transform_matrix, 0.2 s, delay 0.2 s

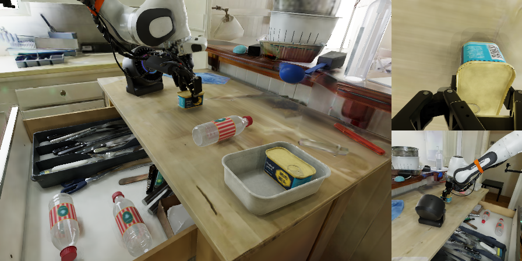R 735 -103 39, 28 -5 -96, 13 99 -1, 54. Camera 192 -631 312, 65 59 -47, 69 -72 4
matrix: -0.950 0.134 0.282 0.735 0.125 0.991 -0.053 -0.103 -0.286 -0.015 -0.958 0.039; gripper: 0.054

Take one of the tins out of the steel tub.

matrix: -0.944 0.132 0.304 0.740 0.126 0.991 -0.040 -0.102 -0.306 0.000 -0.952 0.031; gripper: 0.014
